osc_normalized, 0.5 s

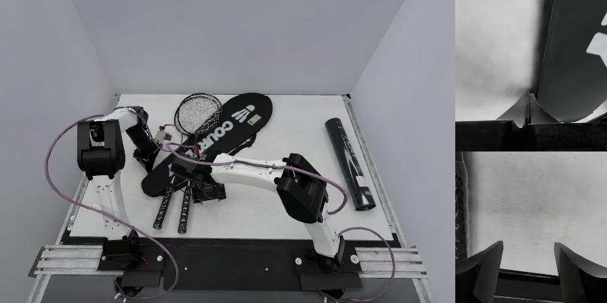R 182 66 65, 28 5 -96, 22 -98 1, 53. L 333 315 13, -17 -22 -96, -51 -81 28, 0. Camera -163 -7 854, 57 1 -82, 1 -100 -1

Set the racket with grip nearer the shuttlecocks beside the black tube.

[-0.031, 0.013, -0.006, -0.014, 0.003, 0.020, -0.25, -0.169, -0.170, 0.000, -0.039, 0.028, 0.124, 1.00]
